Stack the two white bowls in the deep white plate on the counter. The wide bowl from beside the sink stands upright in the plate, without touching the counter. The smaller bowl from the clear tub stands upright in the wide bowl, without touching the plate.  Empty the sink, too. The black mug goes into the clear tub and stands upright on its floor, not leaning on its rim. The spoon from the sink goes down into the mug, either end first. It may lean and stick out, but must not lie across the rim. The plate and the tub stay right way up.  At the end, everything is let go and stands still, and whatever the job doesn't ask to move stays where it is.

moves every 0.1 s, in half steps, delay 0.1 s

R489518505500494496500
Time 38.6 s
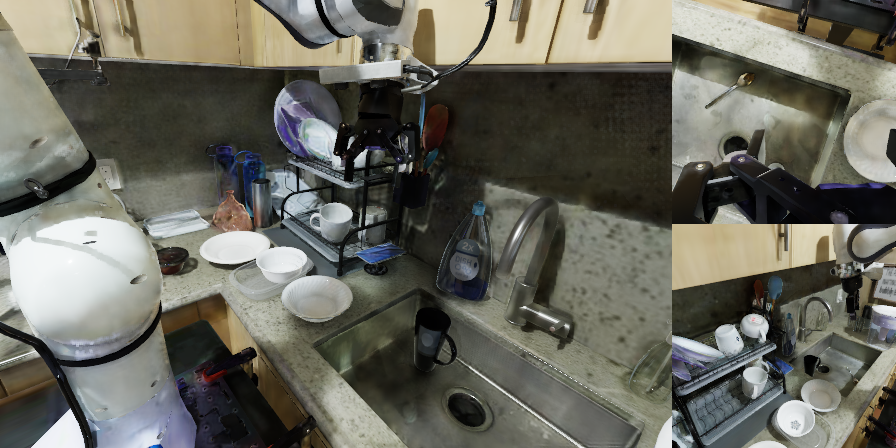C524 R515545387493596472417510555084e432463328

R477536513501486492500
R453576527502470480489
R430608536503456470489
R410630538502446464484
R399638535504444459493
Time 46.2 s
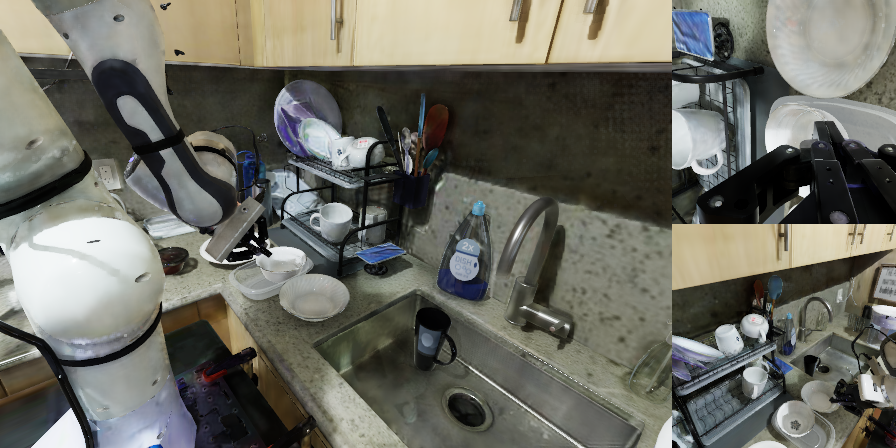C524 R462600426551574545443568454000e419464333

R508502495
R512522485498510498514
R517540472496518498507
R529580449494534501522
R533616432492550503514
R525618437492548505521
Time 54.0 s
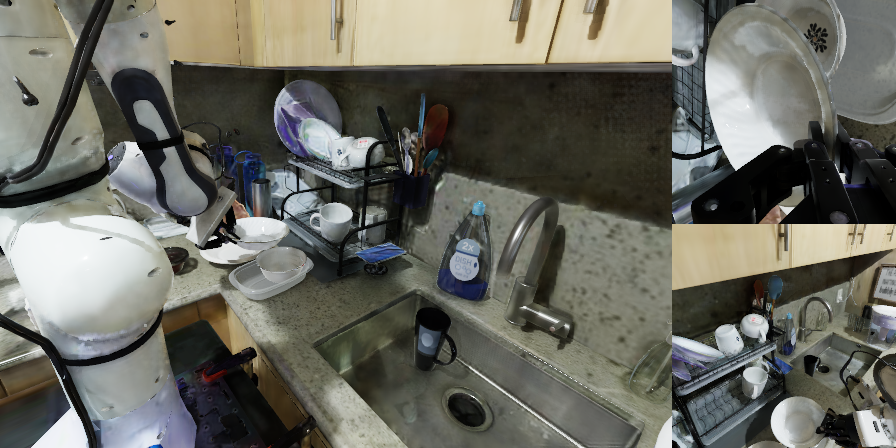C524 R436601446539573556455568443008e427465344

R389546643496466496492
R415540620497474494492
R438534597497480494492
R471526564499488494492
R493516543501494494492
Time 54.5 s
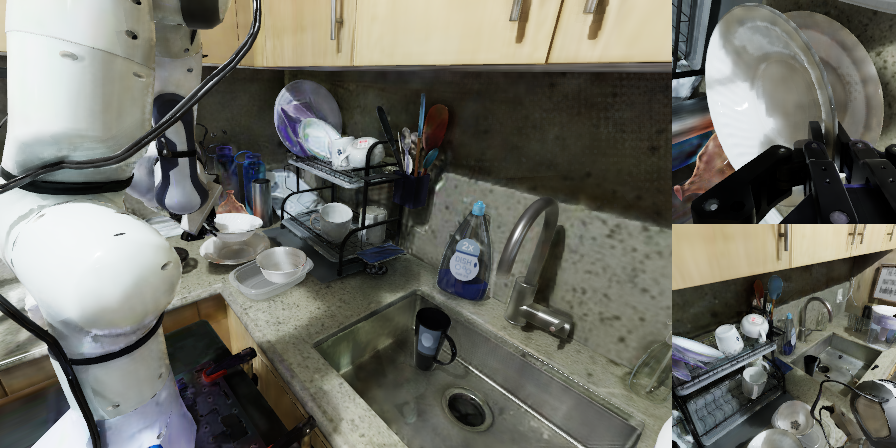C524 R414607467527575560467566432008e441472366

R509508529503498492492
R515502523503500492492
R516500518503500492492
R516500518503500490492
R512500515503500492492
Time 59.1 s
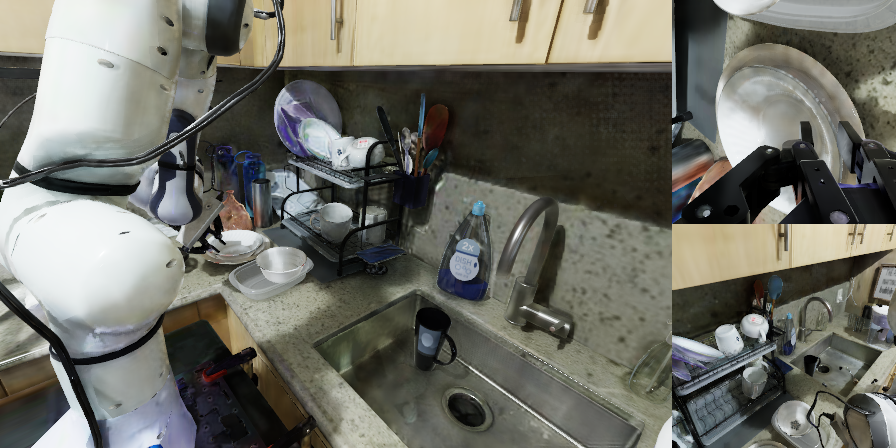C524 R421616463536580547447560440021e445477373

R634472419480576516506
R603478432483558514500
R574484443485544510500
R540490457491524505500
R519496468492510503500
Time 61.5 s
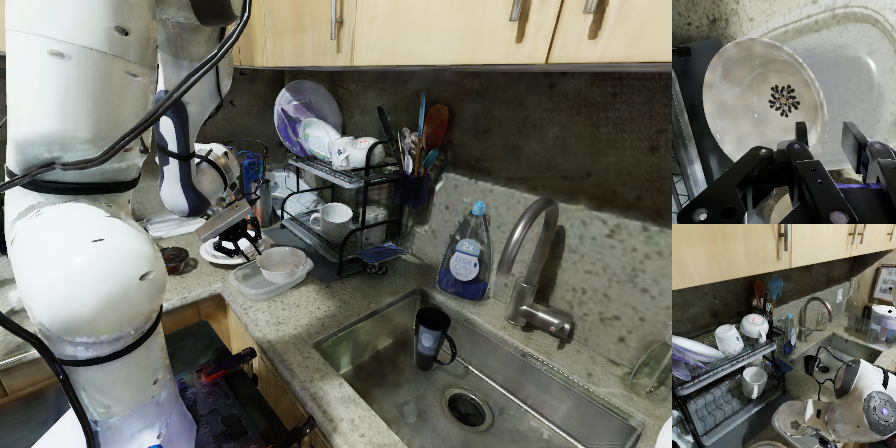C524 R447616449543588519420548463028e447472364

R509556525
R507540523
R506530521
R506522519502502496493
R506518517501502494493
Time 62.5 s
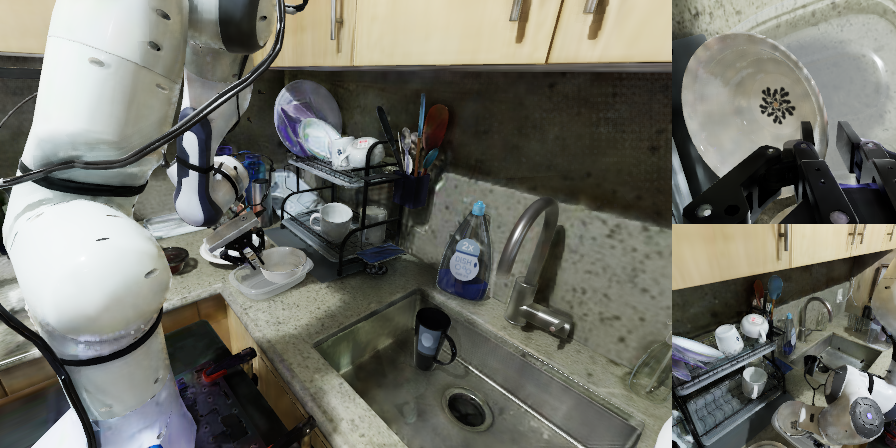C524 R449624452542589518419546463020e453478371

R500508504
hold
hold
R502494500502500500480
R502494498502500500480
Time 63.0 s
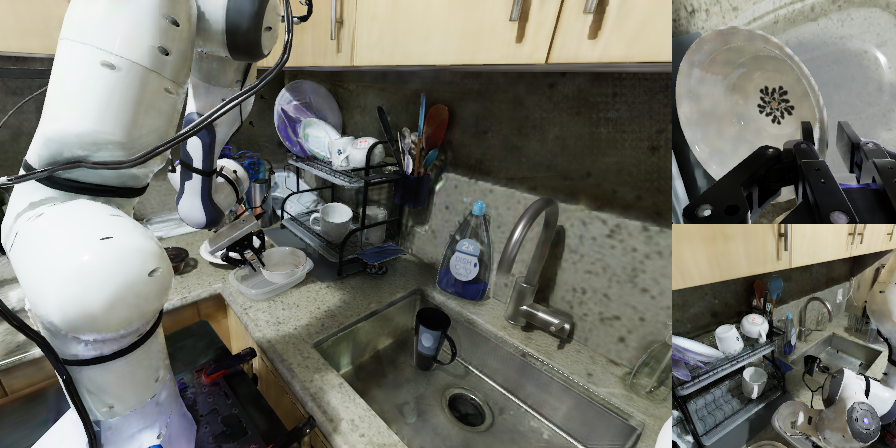C524 R449626453543589518419547464018e454479374

R502494498500500500484
R500496496500500500494
R497498494500500500494
R497500494500500500494
R497500494
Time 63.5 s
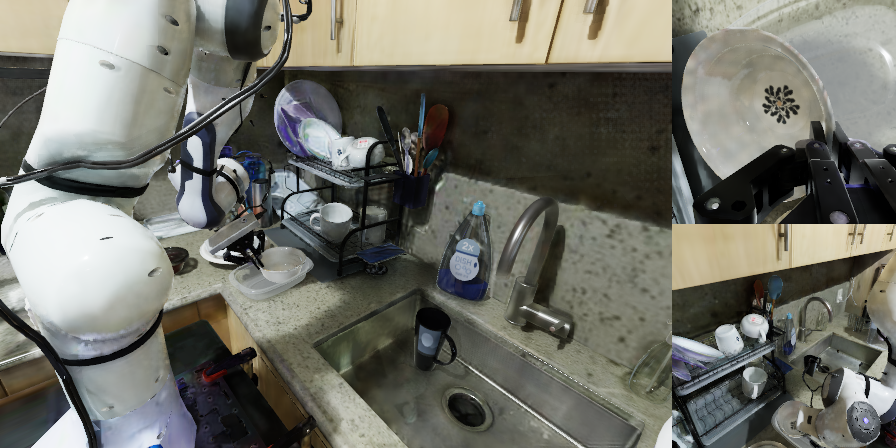C524 R449626453543588519419547465005e454479373

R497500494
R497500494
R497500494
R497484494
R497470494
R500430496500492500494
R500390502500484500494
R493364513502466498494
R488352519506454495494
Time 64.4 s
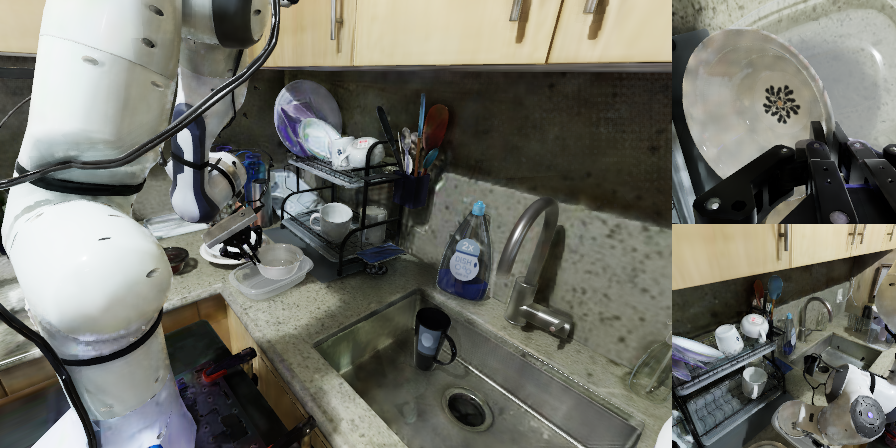C524 R447620453541589519420545461005e450475369

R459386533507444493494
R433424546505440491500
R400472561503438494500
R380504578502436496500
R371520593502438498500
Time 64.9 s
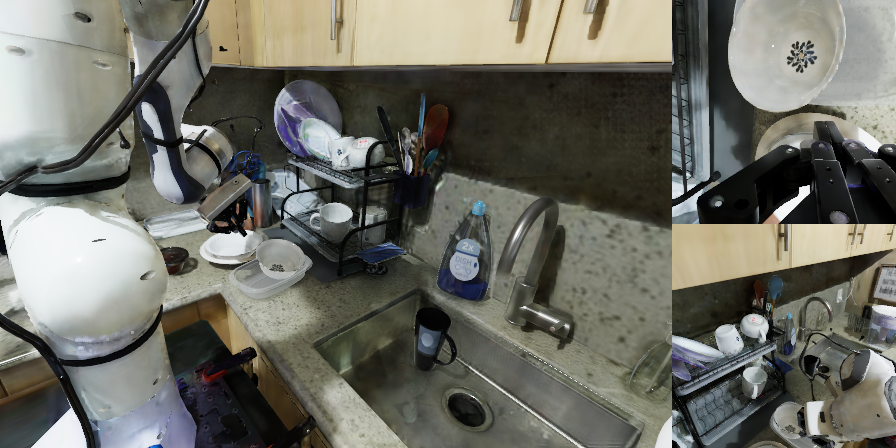C524 R436603460536586536440551439000e439468358

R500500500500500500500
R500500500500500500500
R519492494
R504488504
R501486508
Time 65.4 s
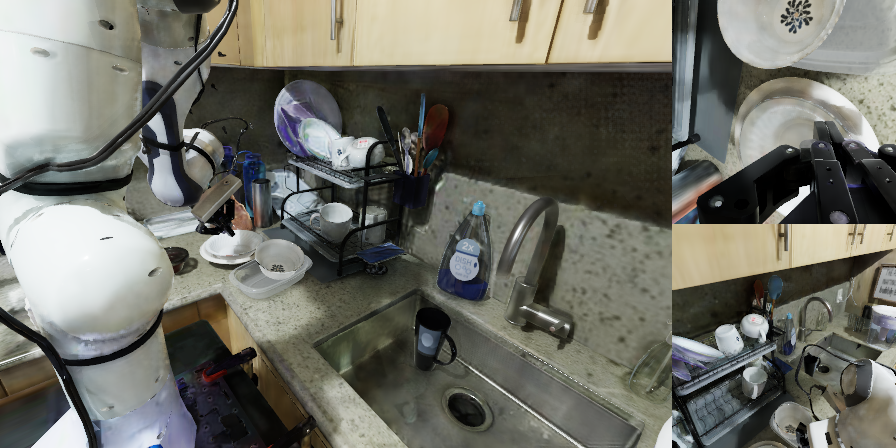C524 R429605462532586540447551432000e441470361

R501486508
R501486510
R522490496505504506514
R542496479506512513507
R583506449509526531518
R616514423513538545511
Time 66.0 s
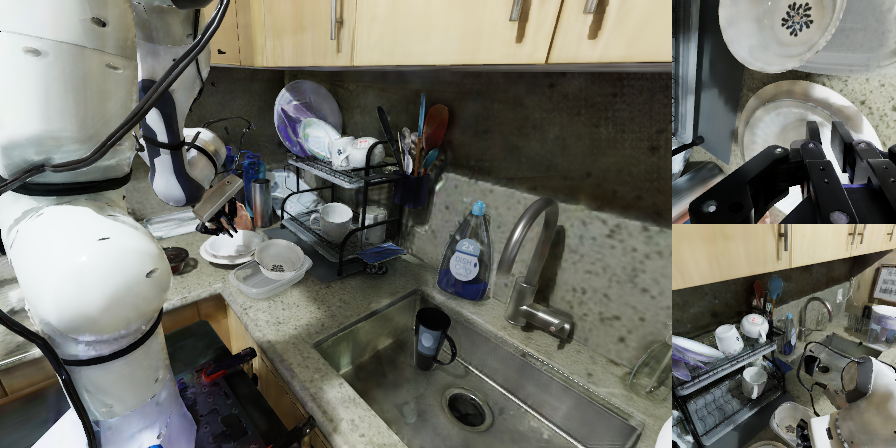C524 R431605461531586540443550435011e440469359

R614512423511536543517
R593510433508532535508
R550502460506520521505
R516496484505510511500
R500494498505504506500
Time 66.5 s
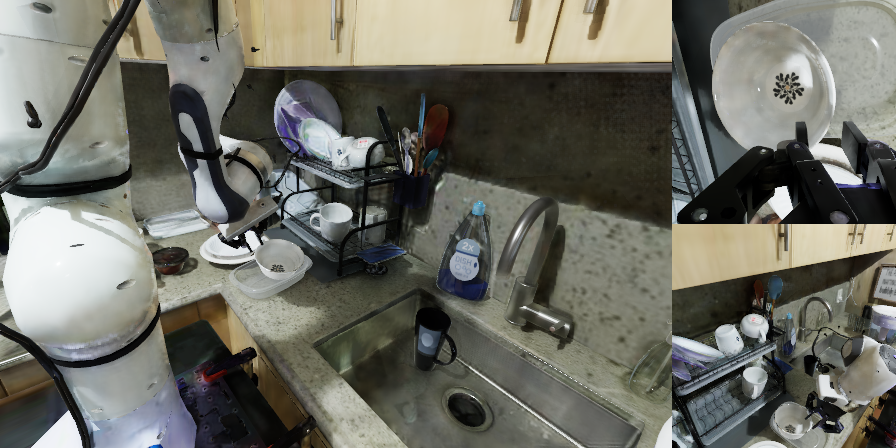C524 R448608449519590540423539449028e443467353

R498492502
R500492502
R500494502
R502494502
R504498502
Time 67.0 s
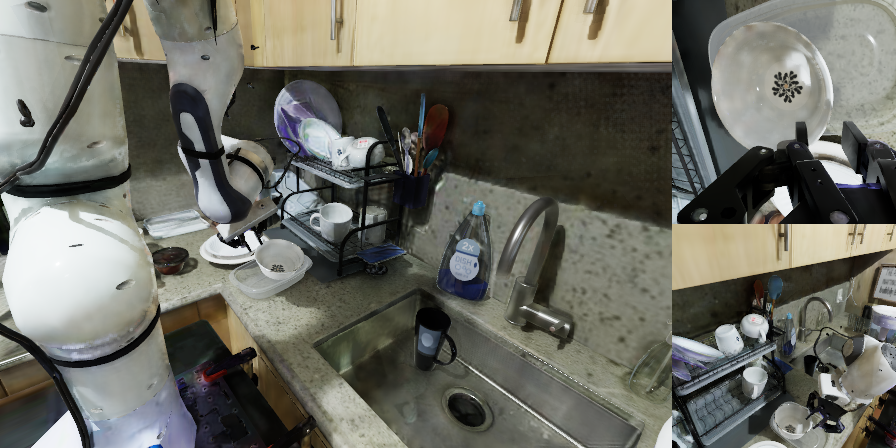C524 R448607449519589541422539451028e443467353

R504500500
hold
hold
hold
hold
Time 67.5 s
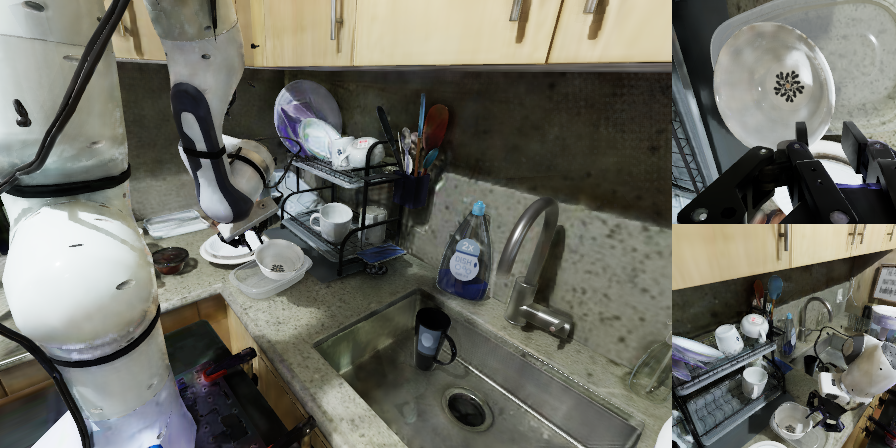C524 R448607449518589541422539451028e443467353

hold
R498510504500504500500
R499518506500506502500
R498540514502512502500
R494562523502518502500
R494576535504520502500
R489582544504520504500
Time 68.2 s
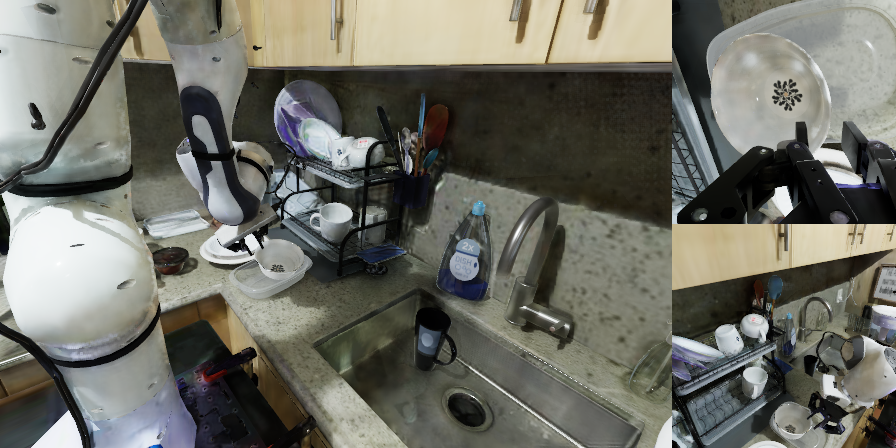C524 R449610448521589541419539457028e445468355

R489576545502514504500
R493566545502510504500
R494552539
R498540534
R497530528
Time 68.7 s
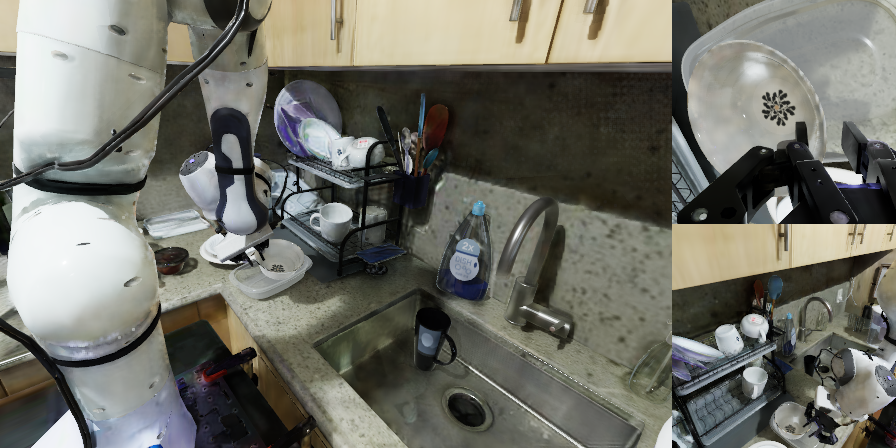C524 R448621451522589541415538463028e454474364

R497522527
R498516522500502498493
R498512520500500498493
R498510518500500496495
R498510516
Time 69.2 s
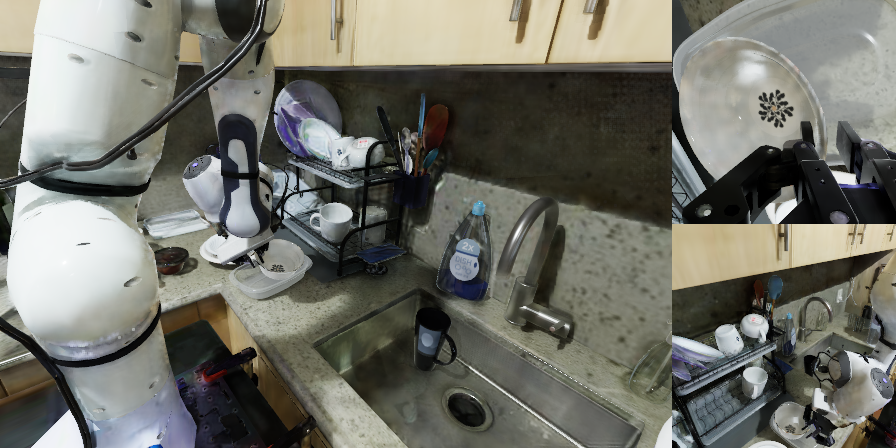C524 R448623452521589541415537464020e457476366

R498512516
R498510514
R499510508
R500506504
hold
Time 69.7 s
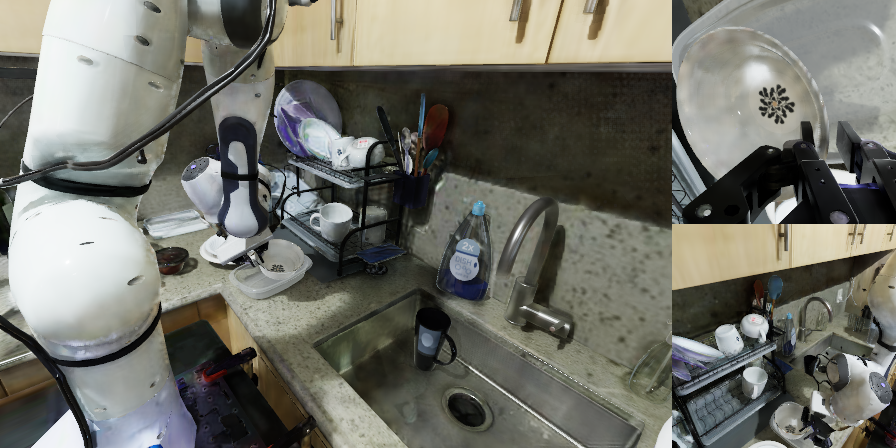C524 R448624454522588541415539464020e457477368

hold
R502498498500500500479
R502496498500500500479
R502496498500500500484
R500496498500500500493
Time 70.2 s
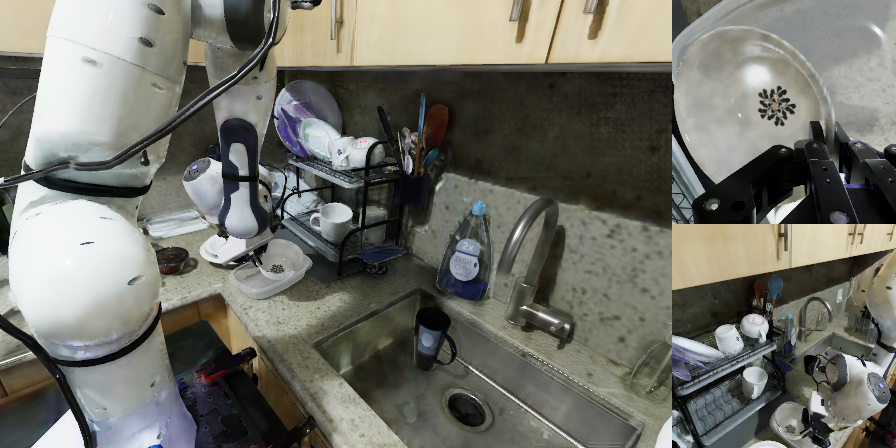C524 R448624455522588541415538464007e458477368

R500498496500500500494
R500498496500500500494
R500498496
R500498496
R500498496
R500498496
R500498496
R500498496
R500498496
R500500496
R498500496
R498500496
R498502496
R498502496
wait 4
R498492498
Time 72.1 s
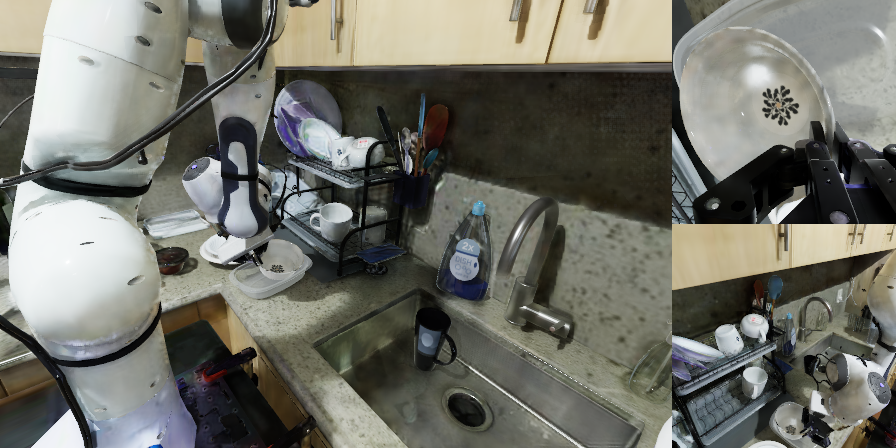C524 R448624455523588541415539463006e458477368

R498482498
R498454500500498500494
R500428502500492496494
R503400510501480488494
R506380515502472482494
R487390526501464476494
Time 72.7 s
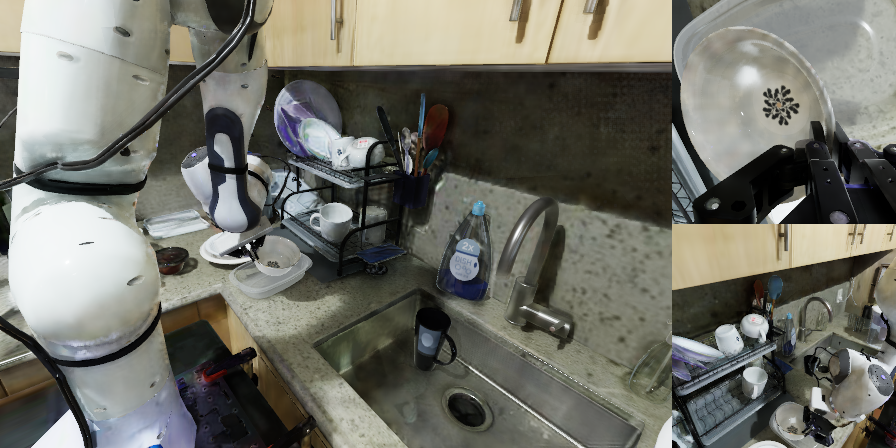C524 R446618454520590539416536459006e453474364

R470408534499458474494
R439444547499456472494
R414474562497454474494
R399496574497456474494
R393506590497456474494
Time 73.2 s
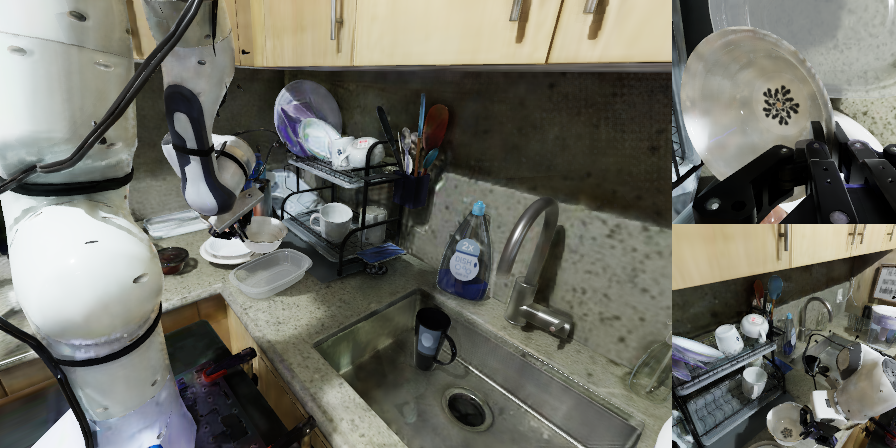C524 R436606459521588543435545439006e443469359

R394514598495458476494
R397520602496458478494
R419518589496468484494
R440516577497476488494
R468510560499484492494
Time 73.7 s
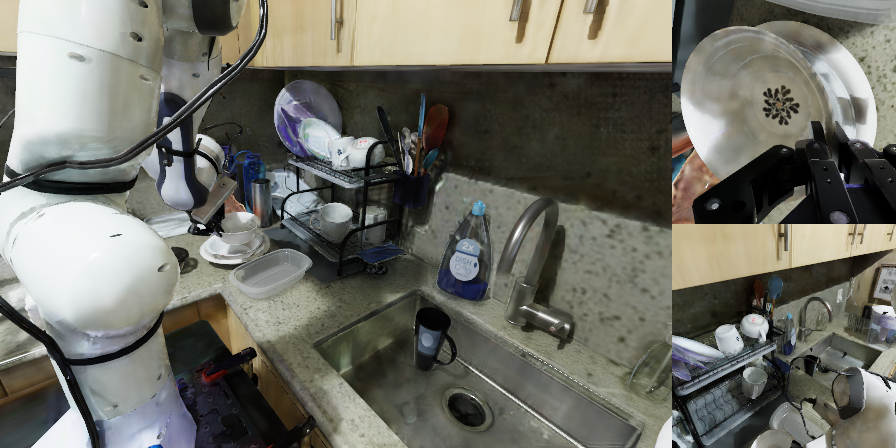C524 R417609469521587545458550424006e444474368

R487502548501492494494
R496496539503496494494
R500492534503496494494
R500490534505498493494
R500488532506498495494
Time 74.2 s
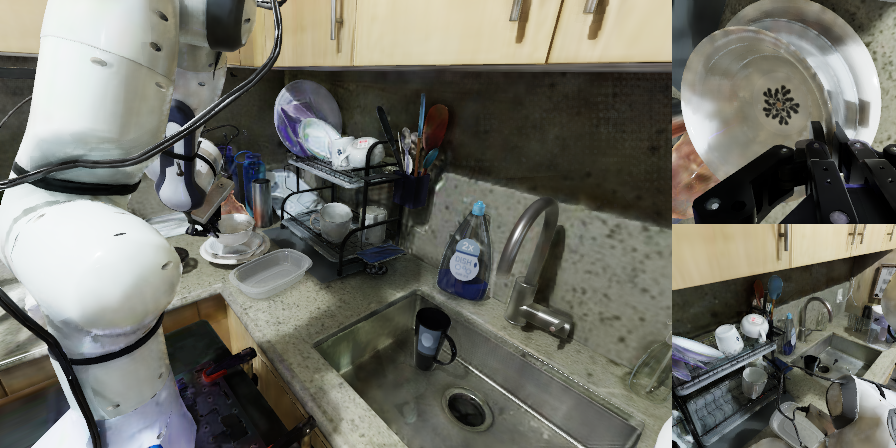C524 R415611471520587544462549421006e446477372

R497490528504498496494
R496496519
R497500510
hold
hold
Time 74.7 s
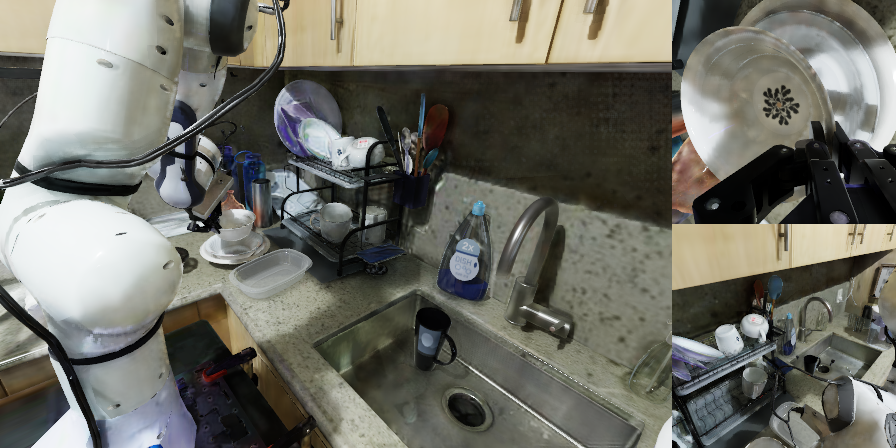C524 R414609476522586546464551422006e446478374

hold
R502498498
R504498498
R504498498
R504498498
R504498498
R504498498
R502498498
R502510498
R502524498498500502494
R500548498496500502494
R498572498492502505494
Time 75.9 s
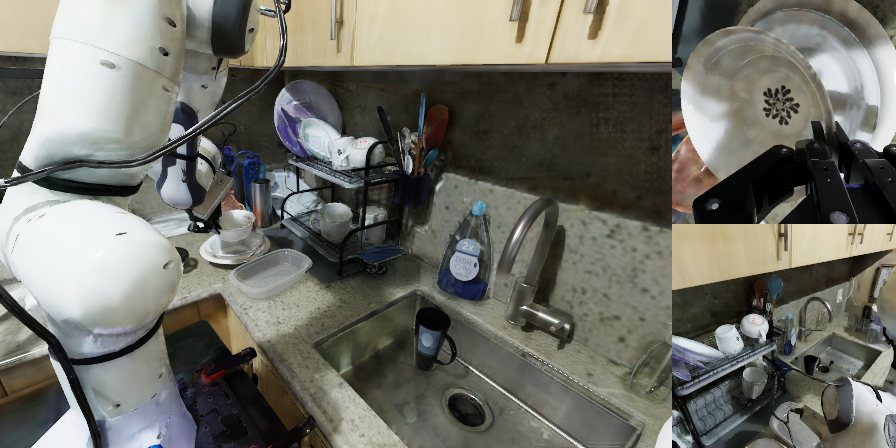C524 R414610476522586546465551421006e447478374

R496574500493504507494
R492566505495504507494
R491548509498504504494
R491534511
R491524509
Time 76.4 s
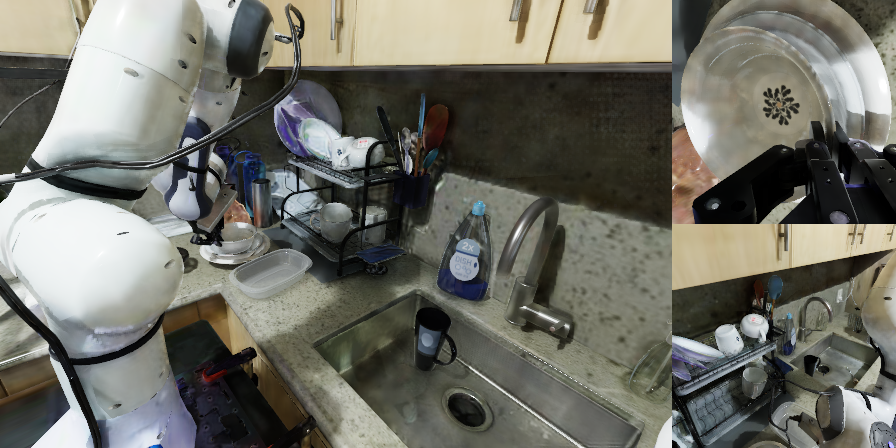C524 R415620475520588543465547419006e451483380

R493518509
R495514507
R495512507
R494512505500504502514
R494510505500504502513
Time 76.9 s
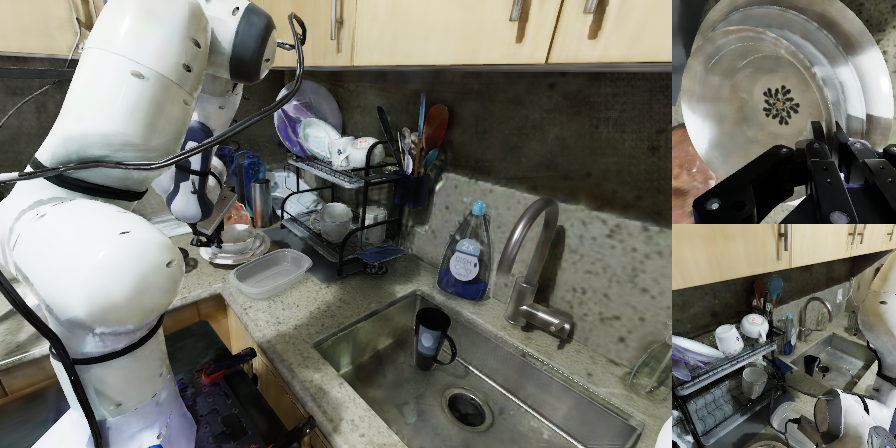C524 R414622475520588543465547419006e451485382

R496510502500502502512
R498510500
R500510498
R500506498
hold
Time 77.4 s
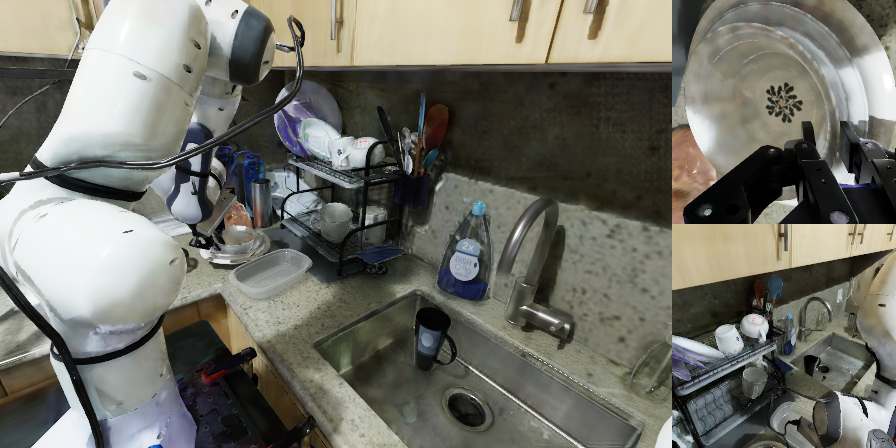C524 R414623476520588543463548420019e450485383

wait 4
R495486491
R492472485
R494446466500502502500
R498420448500506502500
R545424431498518504500
R594436421496530504500
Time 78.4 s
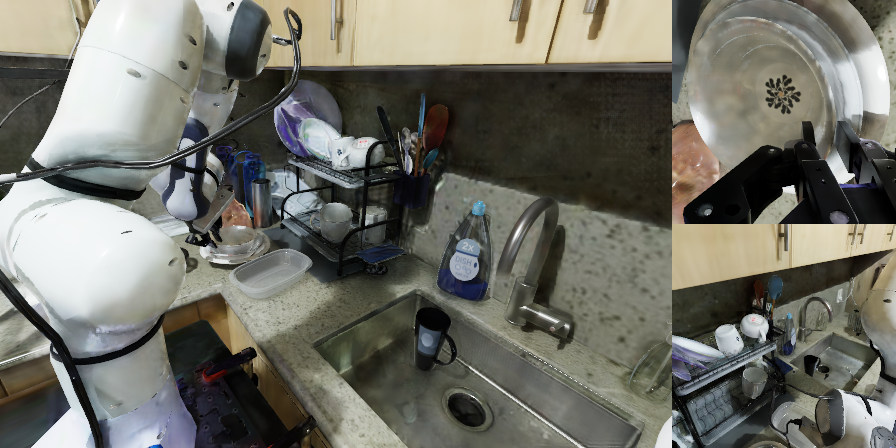C524 R412619475519588543460547421019e450483380

R644462416495542507500
R668482415493550511500
R678494414493554513505
R676500416494558515505
R670500419496558517506
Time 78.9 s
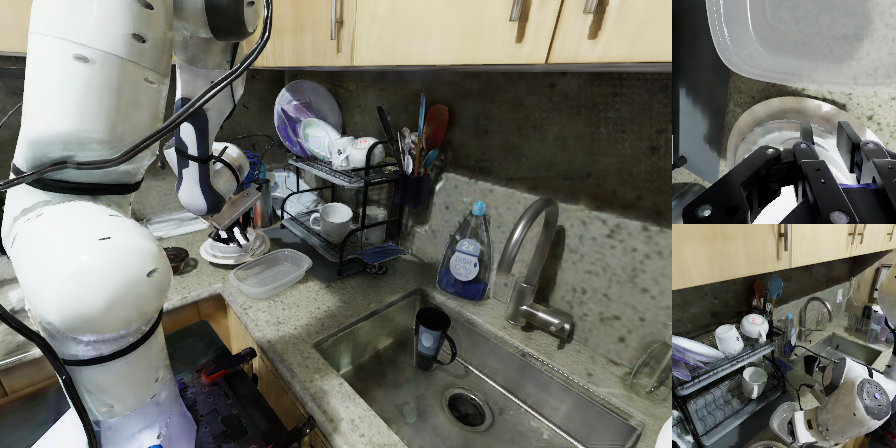C524 R439614464525591534438542434022e450475368

R667500423496558517500
R665498425496558517500
R663500426496556517500
R661500428496554517500
R659502430498554514500
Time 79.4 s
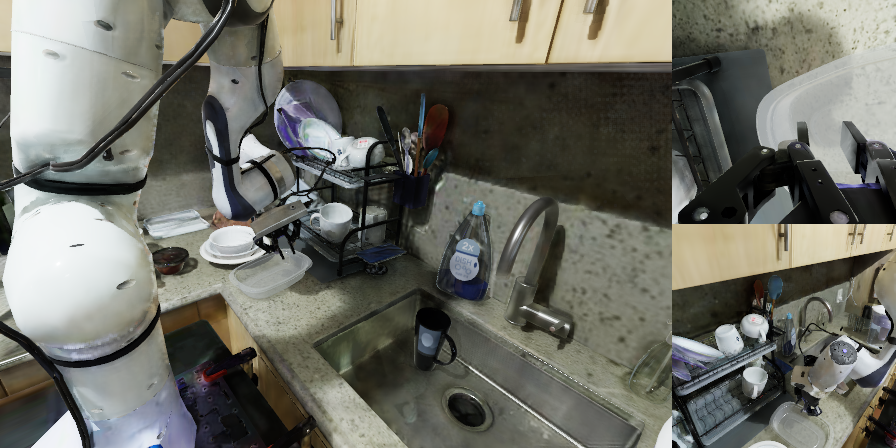C524 R473616452527594520413533463026e456473361

R659502432498554514505
R660502438498554516505
R661506442498554516505
R661514446496554517500
R661526446494554519500
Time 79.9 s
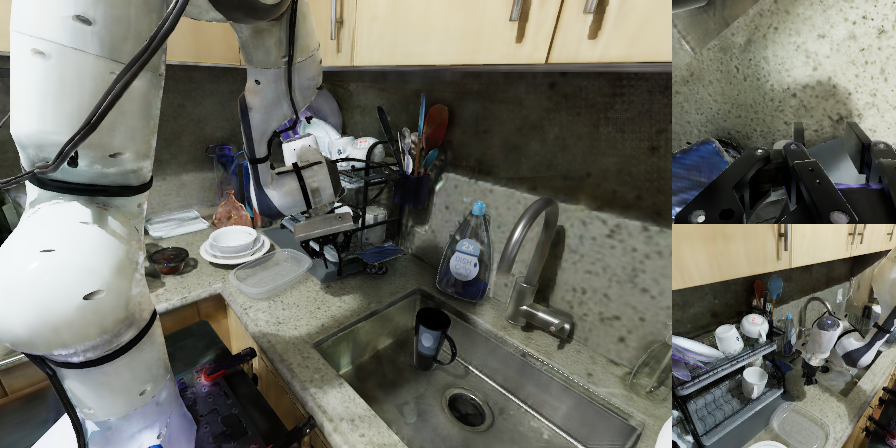C524 R505616440525596510403525497032e464474356

R657536448494554521500
R658546452494554521500
R658554454494554521500
R652562459494552521500
R647566464496552521500
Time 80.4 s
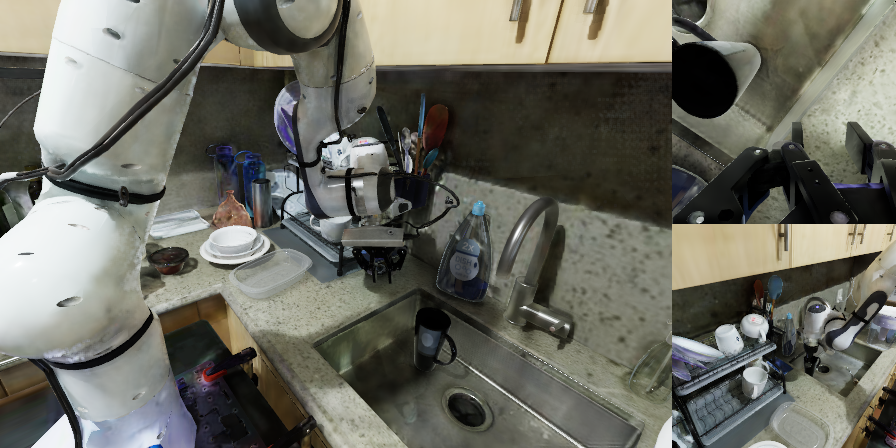C524 R537621428518598499407517533033e477481355

R614558475496540519500
R583548485498530514500
R544532497499518512500
R517516504499510508500
R501506506499506508500
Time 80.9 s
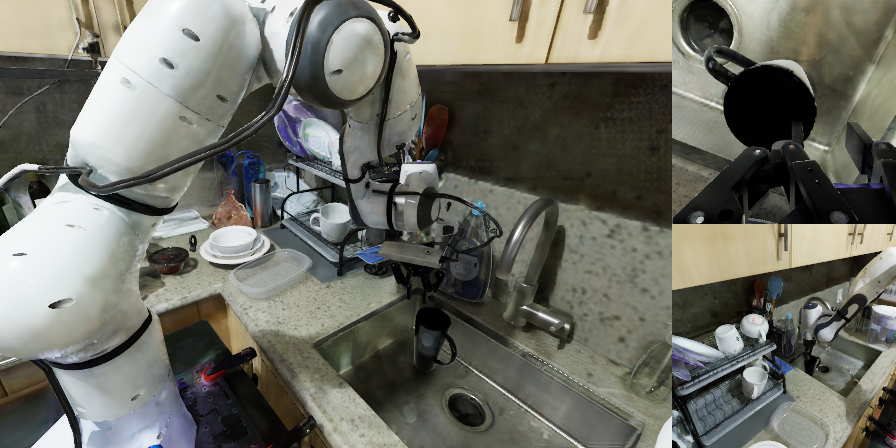C524 R555629423511599494415513552033e489492356

R494500503499504506500
R492498501499502506500
R490498501499502506500
R492498503
R494498503
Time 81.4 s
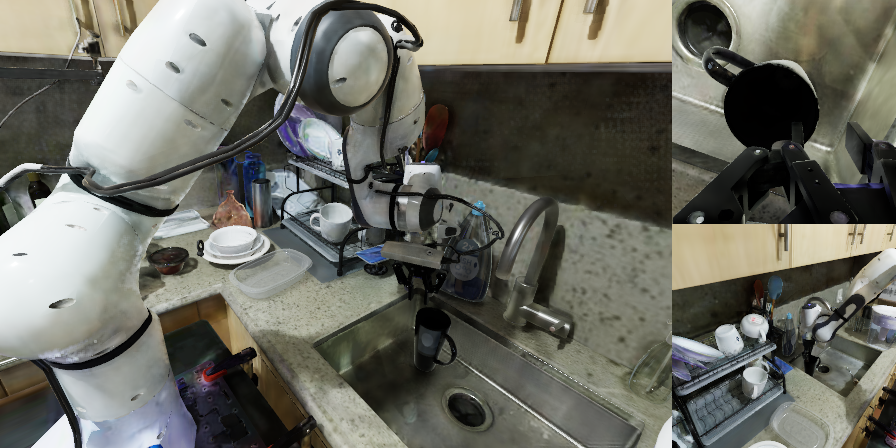C524 R556630423509599494416511554033e490493357

R496500502
hold
hold
hold
hold
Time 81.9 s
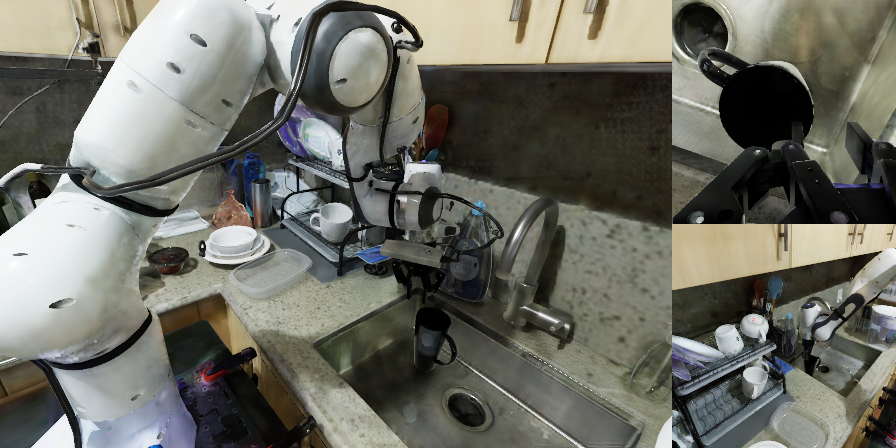C524 R555630424508599493416510553033e490493357

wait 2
R502510496
R503522494
R507546489
R511568487
R515572488
R519570494503498494500
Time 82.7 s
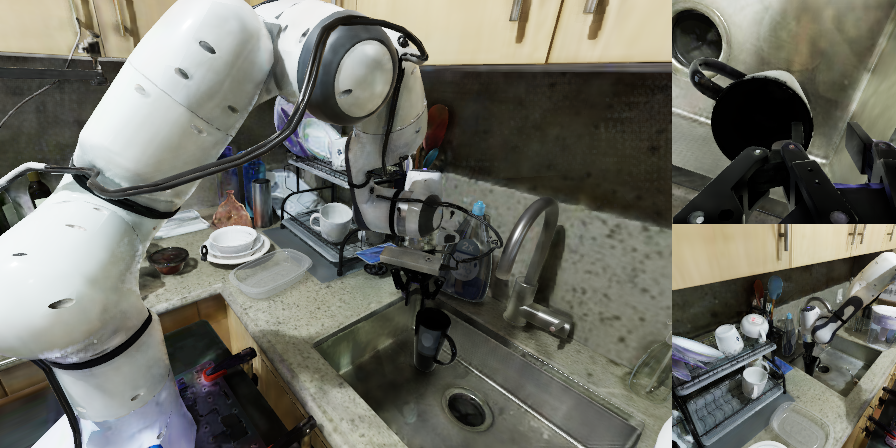C524 R554635422505600493416508554033e492496357

R520556500503498494500
R518540502501498492500
R517526504501498492500
R517514506501498490500
R515508506501498490494
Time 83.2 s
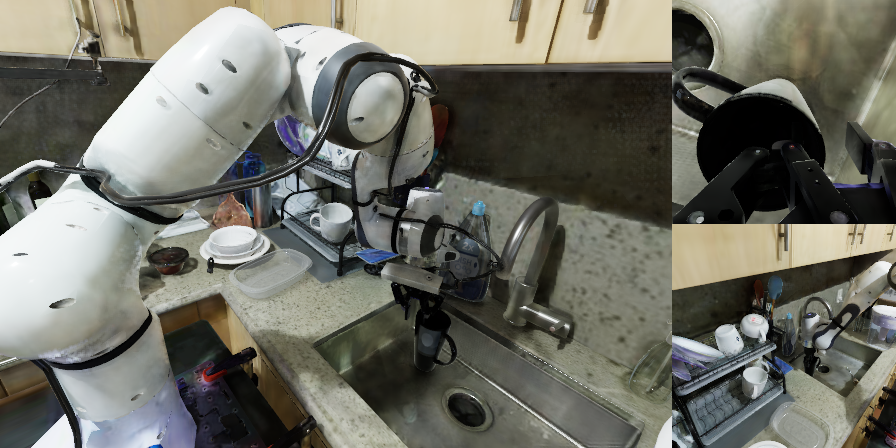C524 R555644421504600493416507554033e496501358

R515504504501498490494
R512504503501500492500
R512504501501500492500
R512504501501500492500
R510504501501500492500
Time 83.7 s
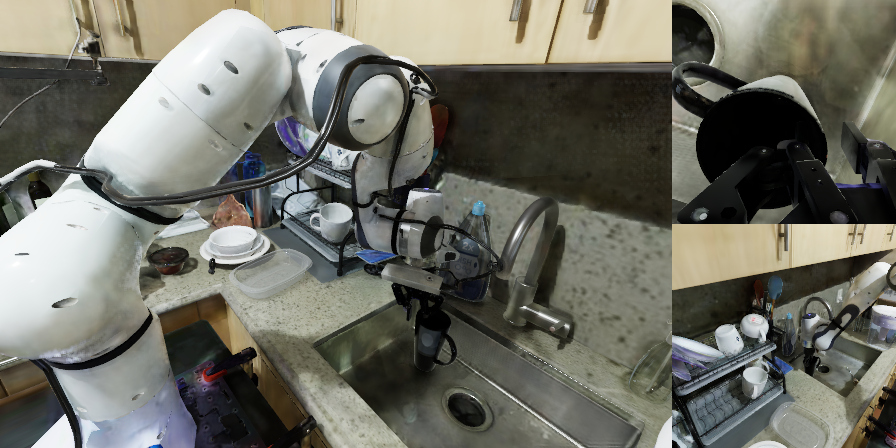C524 R556645421505600494416508553027e496502359

R504502502
hold
hold
R498498496
R498498496500500500472
